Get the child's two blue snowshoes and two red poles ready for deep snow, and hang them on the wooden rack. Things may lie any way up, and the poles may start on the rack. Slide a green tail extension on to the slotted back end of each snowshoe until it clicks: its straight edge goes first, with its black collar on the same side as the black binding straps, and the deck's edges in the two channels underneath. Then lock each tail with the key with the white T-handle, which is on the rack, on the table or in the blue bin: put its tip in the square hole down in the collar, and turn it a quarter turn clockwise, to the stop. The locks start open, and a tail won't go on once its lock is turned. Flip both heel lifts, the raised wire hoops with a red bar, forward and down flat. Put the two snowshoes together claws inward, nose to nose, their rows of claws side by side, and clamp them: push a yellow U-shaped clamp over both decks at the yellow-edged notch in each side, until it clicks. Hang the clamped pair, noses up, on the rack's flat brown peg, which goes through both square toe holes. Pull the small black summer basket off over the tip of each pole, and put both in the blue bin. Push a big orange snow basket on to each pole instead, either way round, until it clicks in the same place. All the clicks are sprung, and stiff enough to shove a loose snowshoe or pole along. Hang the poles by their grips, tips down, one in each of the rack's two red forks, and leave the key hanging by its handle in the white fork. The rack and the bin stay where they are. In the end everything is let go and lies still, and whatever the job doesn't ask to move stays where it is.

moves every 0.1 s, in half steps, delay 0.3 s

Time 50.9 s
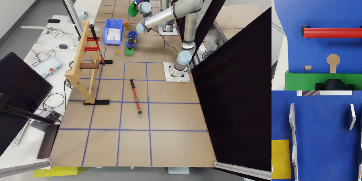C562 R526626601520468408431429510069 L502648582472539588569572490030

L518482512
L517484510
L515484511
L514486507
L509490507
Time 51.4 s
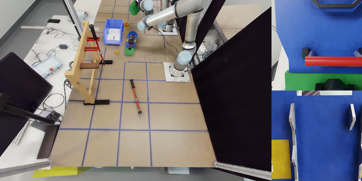C562 R526626601520468408431429510069 L506644584472539588569572490030

L506492504
L503496501
L502496499
hold
hold
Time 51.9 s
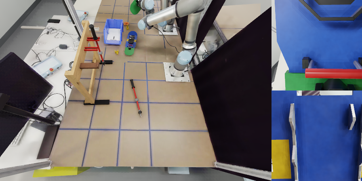C562 R526626601520467408431429510069 L508643586472539588569572490030

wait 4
L501500502500500500514
L501500502500500500506
L501500502500500500506
L501500502500500500506
L505494491500502500506
L507490480500500500495
L510486472
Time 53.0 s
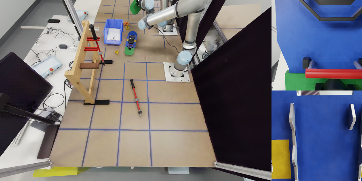C562 R526626601520467408431429510069 L508642586472539588569572490035

L509488470
L509488476
L510490483
L515486496499502498500
L520482507504504498500
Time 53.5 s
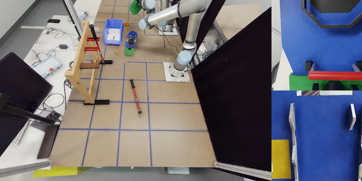C562 R526626601520468408431429510069 L510640583472539588568572490036

L518486507504504498500
L522484517507510497500
L522482521512514497500
L526480526516518497500
L524482527516518497500
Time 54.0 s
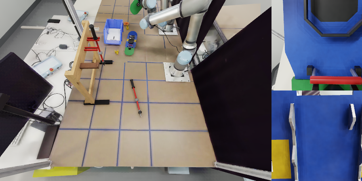C562 R526626601520468408431429510069 L512638583473538589568572490035

L521486528516518497500
L518488527515516496500
L513494529514516496500
L509498531514514496500
L504502529510510498500
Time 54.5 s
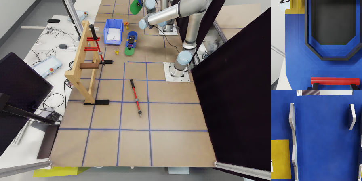C562 R526626601520468408431429510069 L517634586482531593568572489035

L498504527508508499500
L497506523504504498500
L498508520
L497508514
L498508510
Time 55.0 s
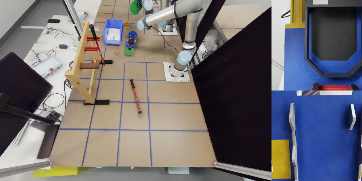C562 R526626601520468408431429510069 L518633591488525596568572489035

L496508506
L497506503
L498504490
L498500479
L500498470
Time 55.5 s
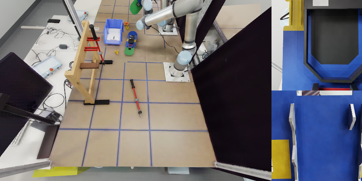C562 R526626601520468408431429510069 L518633592489525596569572489035

L499496468
L498494466
L499492468
L499492468
L500492474
L501488471500500500540
L502484469500500500540
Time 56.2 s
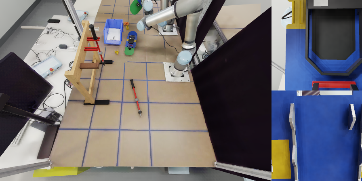C562 R526626601520468408431429510069 L518632588489525596569572489035

L502480464500500500540
L502478460500500500540
L502476458500500500540
L500482465500500500531
L501488476500500500516
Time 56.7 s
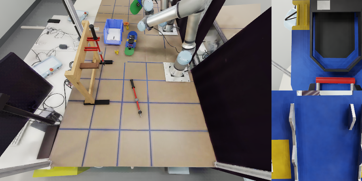C562 R526626601520467408431429510069 L519630584489525596569572489050

L500494485500500500513
L498498490500500500510
L498500494
L498502494
L498502496
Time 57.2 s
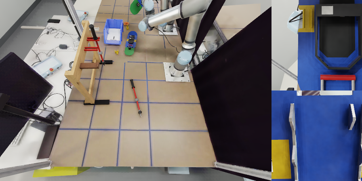C562 R526626601520468408431429510069 L519627580490524596569572489086

hold
hold
hold
hold
hold
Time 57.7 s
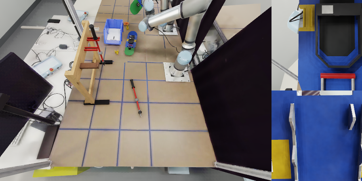C562 R526626601520468408431429510069 L519627579489524596569572489088

L490504502499498498500
L465516500495496493500
L424536496489490489500
L377562487481484482500
L331590477474478474500
L294618462466474467500
L266644441461470460500
L315618449469476468500
L307636430465474465500
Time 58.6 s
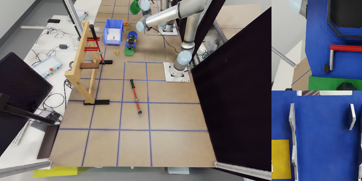C562 R526626601520468408431429510069 L506634578486532594574566489088

L303652410464474461500
L344624425471480467500
L336642403466478462500
L338656382464478457500
L373626402472482464500
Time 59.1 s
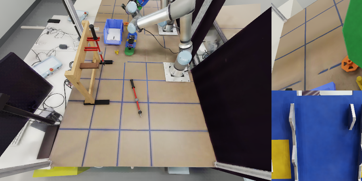C562 R526626601520468408431429510069 L475654569481551584587549489088

L373638382470482461500
L382644372469482459500
L387650357468482455500
L399648352468484455500
L419634361471486458500
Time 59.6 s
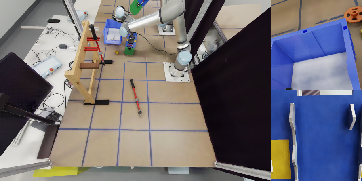C562 R526626601520468408431429510069 L453675554485568572595529492088

L440610380476490465500
L460580411484492472500
L475552441490496482500
L485530465493498490500
L492518482498500494500
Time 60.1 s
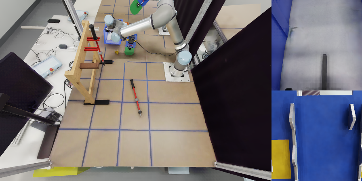C562 R526626601520468408431429510069 L439695533496580560600507497088

L496510491
L497506497
L497504499
hold
hold
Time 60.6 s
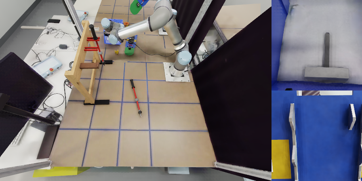C562 R526626601520468408431429510069 L437700528500582557600501499088

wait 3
L501510506
L498520512
L497530519
L498536525
L498538527498502501500
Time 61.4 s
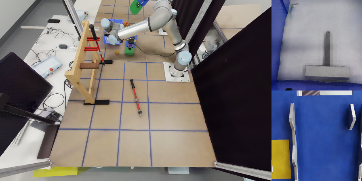C562 R526626601520468408431429510069 L437701528501582557600500498088

L497540528
L497542528
L497542528
L498542527500502500500
L498542527
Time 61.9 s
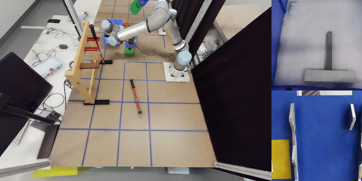C562 R526626601520468408431429510069 L436706531501582557600500498088

L499542529
L499542529
L499542529
L499532524
L500526520
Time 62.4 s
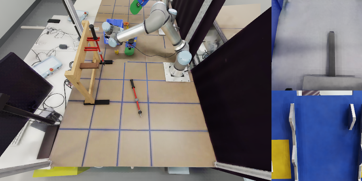C562 R526626601520468408431429510069 L436712534501582557600501497088

L501522517
L501516513
L502510510
L501506506500502500460
L502504504500502500460
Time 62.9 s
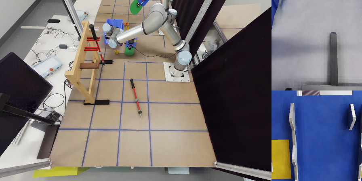C562 R526626601520468408431429510069 L435717538501582557600500497088

L501502502500502500460
hold
L501500502500500500460
L500498500500500500460
L500498500500500500460
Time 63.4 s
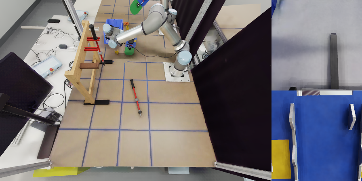C562 R526626601520468408431429510069 L435718539502582557600501496076

L500498500500500500460
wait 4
L499488498
L500476496
L500466496
L498460490
L497456484
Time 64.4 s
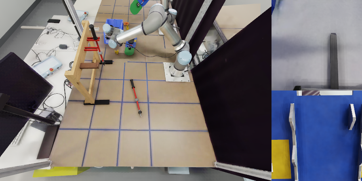C562 R526626601520468408431429510069 L436718539502582557600500496072

L497456477
L498456475
L498458475
L498460475
L500460474
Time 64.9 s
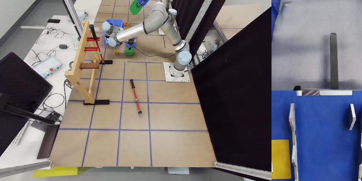C562 R526626601520468408431429510069 L436713537502582557600500496072

L500460474
L499458472
L499458472
L501458471
L501458471
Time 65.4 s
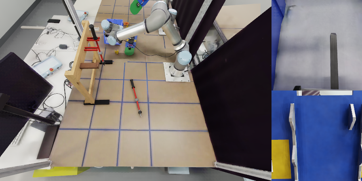C562 R526626601520468408431429510069 L435706534502582557600501496072

L500462474
L500474480
L499484487
L499490492
L500496496
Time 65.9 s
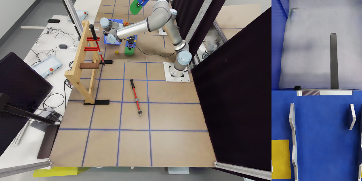C562 R526626601520468408431429510069 L435700530502582557600501496072

L498496496
L498498496
hold
hold
hold
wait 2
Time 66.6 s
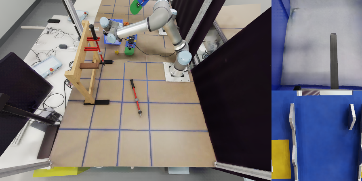C562 R526626601520468408431429510069 L435699529502582557600501496072

hold
L508494508499498498490
L525474522499494492490
L551442543498488481490
L588406569496482469490
L626370590495476459490
L663336606491470449490
L637366587493476459490
L662350589489472455490
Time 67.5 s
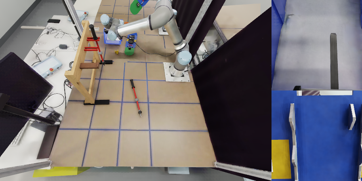C562 R526626601520468408431429510069 L441693533505582556600494501072

L688336589487470449490
L654368569489474459490
L682350570485472454490
L701342564481470451490
L665374549483476461490
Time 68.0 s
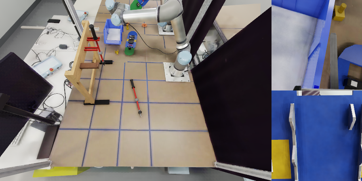C562 R526626601520468408431429510069 L464671547517582554594470516072

L683366546481474460490
L688368537479474461490
L691370529479474461490
L677382522481476465490
L638408513484482472490
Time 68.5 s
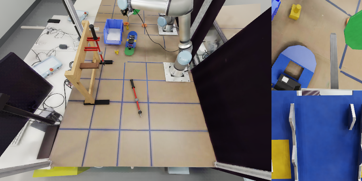C562 R526626601520468408431429510069 L491650555528582550582452532072

L593440508488488481490
L554464505493492488490
L529480503496496495490
L514490503
L507494501
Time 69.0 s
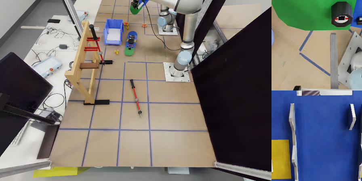C562 R526626601520468408431429510069 L514634558536581546569443545072

L504498500
L503500501
hold
hold
hold
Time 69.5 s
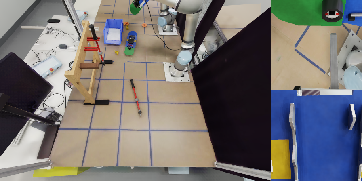C562 R526626601520468408431429510069 L517632559537581546567443547072

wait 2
L493504509
L487506521502500499490
L482510529
L477512538
L479512537504500498490
L483510531
L489510524
L495510519
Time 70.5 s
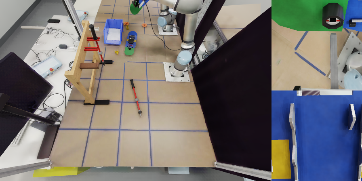C562 R526626601520468408431429510069 L515633562537581546568443546072

L499510513
L503510512
L504510509
L506512508
L505512507
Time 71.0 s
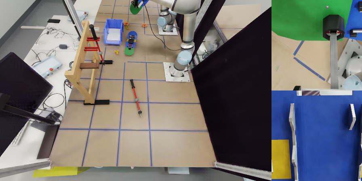C562 R526626601520468408431429510069 L514635565537580547567442546072

L501510508
L498506510
L495504513
L493504514
L494502511
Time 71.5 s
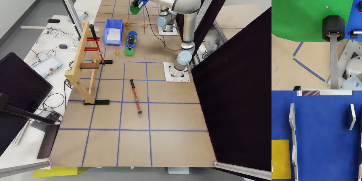C562 R526626601520468408431429510069 L514636566537580547567442546072

L495500509
L496500506496506515490
L497500503491512530490
L496500502488518542490
L496498500485522552490
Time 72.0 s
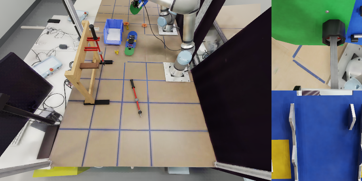C562 R526626601520468408431429510069 L514637568537580547567442546072

L497498499484524555490
L497498499483524557490
L497498499484526559490
L497498499482526560490
L497496499482526560490
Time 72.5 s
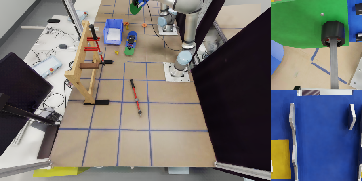C562 R526626601520468408431429510069 L513637568523589539582461542072

L497496499482526560490
L497496499482524560490
L497496499482524560490
L497496499482524560490
L498496501482524560490
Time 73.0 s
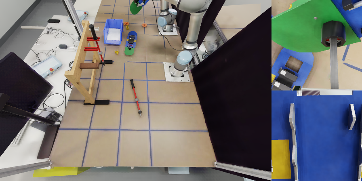C562 R526626601520468408431429510069 L513637568499596529594492532072

L498496501481526558490
L498496501483526557490
L498494501483526557490
L498496501484526559490
L498494501482524560490
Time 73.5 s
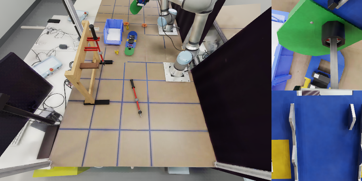C562 R526626601520468408431429510069 L512637568472594521595524519072

L500494500482524560490
L500494500482524560490
L500494500482524560490
L499494498482526560490
L499496498481524558490
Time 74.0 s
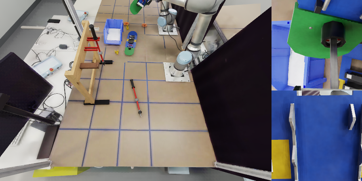C562 R526626601520468408431429510069 L512637568447583519585553503072

L502496499485522550490
L502496499486518543490
L502498499491512530490
L502500499495508519490
L500500500498504510490
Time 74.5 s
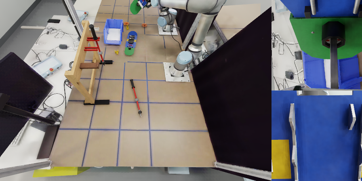C562 R526626601520468408431429510069 L512636568427565520564576487072

hold
L500502500502498495490
L500502500504494485490
L500502500506492478490
L500500500508488473490
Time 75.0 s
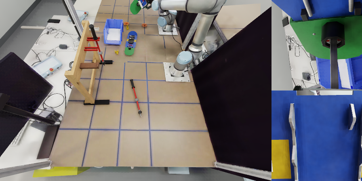C562 R526626601520468408431429510069 L512636568422558521556581483072

L500500500506490478490
L500498500504494485490
L501496493502496490490
L503492486
L505490481
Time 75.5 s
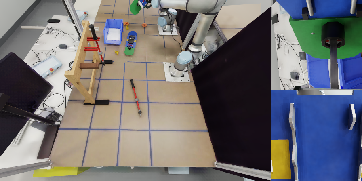C562 R526626601520468408431429510069 L512636568427565520564576487072

L505488476
L507490475
L506492478
L505492481
L505492481
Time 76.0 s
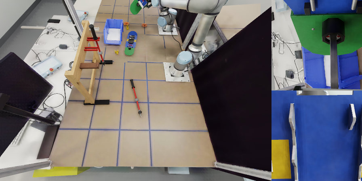C562 R526626601520468408431429510069 L512635566428567520566574488072

L504492483
L504492483
L503492486
L503494486
L502494488
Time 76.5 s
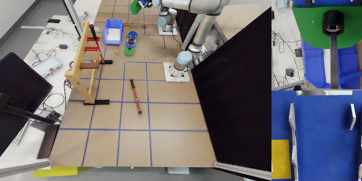C562 R526626601520468408431429510069 L513634563428567520566574488072

L503486486
L504476483
L503478486
L502482490
L499488494
